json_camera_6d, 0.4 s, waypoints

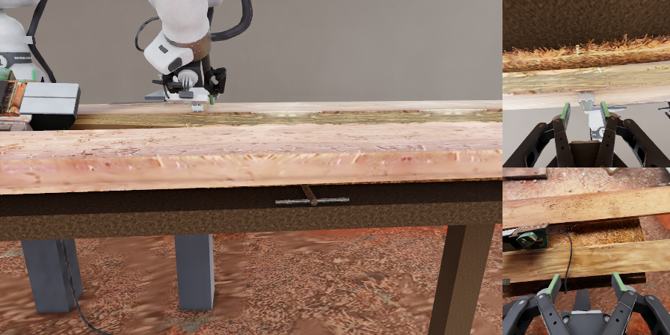R -868 -525 783, -1 98 -19, -100 -1 -2, 85. L -127 -166 855, -1 46 89, -100 0 -2, 55. Camera 217, 0 -95 -30
{"right": {"position": [-0.868, -0.525, 0.783], "rotation": [0.023, -0.189, -0.982, -1.000, -0.012, -0.021], "gripper": 0.085}, "left": {"position": [-0.127, -0.166, 0.855], "rotation": [0.013, 0.889, -0.458, -1.000, 0.004, -0.019], "gripper": 0.055}}

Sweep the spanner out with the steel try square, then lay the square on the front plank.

{"right": {"position": [-0.869, -0.525, 0.783], "rotation": [0.023, -0.189, -0.982, -1.000, -0.012, -0.021], "gripper": 0.085}, "left": {"position": [-0.129, -0.157, 0.869], "rotation": [0.015, 0.889, -0.458, -1.000, 0.005, -0.024], "gripper": 0.055}}
